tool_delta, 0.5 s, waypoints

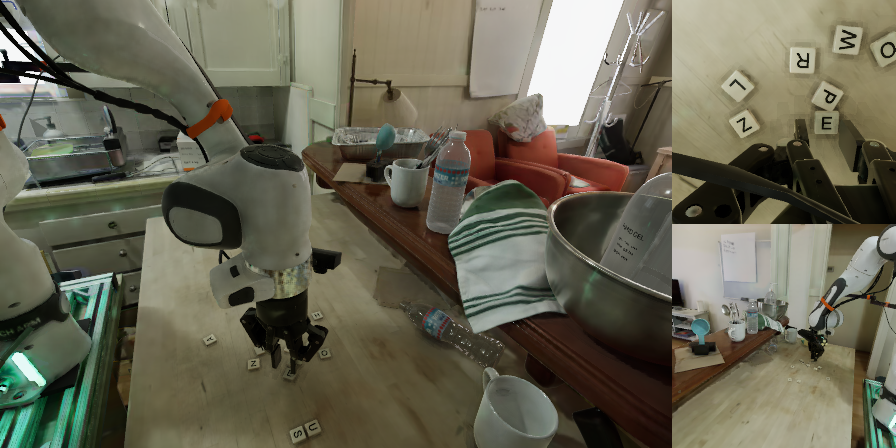R -70 446 370, -1 100 2, 95 2 -31, 30. Camera 477, 1 46 89, 100 -3 0

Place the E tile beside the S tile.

R498504516498498497501
